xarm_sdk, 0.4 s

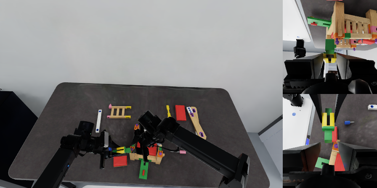R 206 80 206, -9 57 -82, 99 13 -2, 34. L 194 145 192, 9 -81 -58, 99 13 -3, 26. Camera -55 41 886, 66 1 -75, 4 -100 2
right.set_servo_cartesian([206.3, 79.5, 206.1, -178.5, -35.3, 96.9])
right.set_gripper_position(334)
left.set_servo_cartesian([193.8, 144.9, 191.5, -177.5, 54.7, 99.5])
left.set_gripper_position(251)

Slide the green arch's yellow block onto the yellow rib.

right.set_servo_cartesian([201.5, 89.7, 187.4, -176.9, -34.9, 94.9])
right.set_gripper_position(288)
left.set_servo_cartesian([193.8, 144.9, 191.5, -177.4, 54.6, 99.6])
left.set_gripper_position(0)
